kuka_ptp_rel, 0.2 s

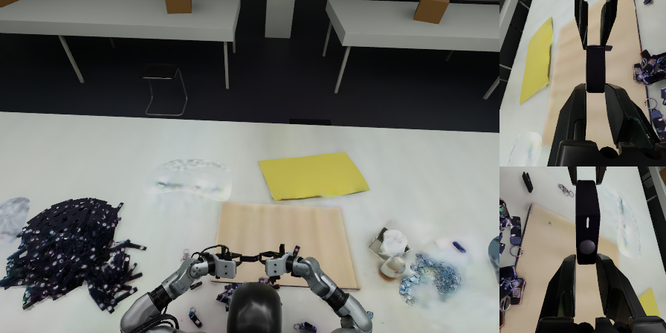R joints -56 -56 32 -22 16 16 45, 306 -9 187, 34 81 -48, 78 5 62, 17. L joints -45 87 -24 -32 -39 11 -35, 283 70 209, 44 -76 -48, -78 -6 -62, 17. Camera -101 22 1073, 68 4 -73, 8 -100 2

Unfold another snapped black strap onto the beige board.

R: PTP_REL {A1 0.00, A2 0.20, A3 0.21, A4 0.55, A5 -0.25, A6 -0.49, A7 0.03}
R: GRIP(0.0)
L: PTP_REL {A1 -0.26, A2 0.04, A3 0.20, A4 -0.50, A5 -0.32, A6 0.50, A7 0.09}
L: GRIP(13.5)
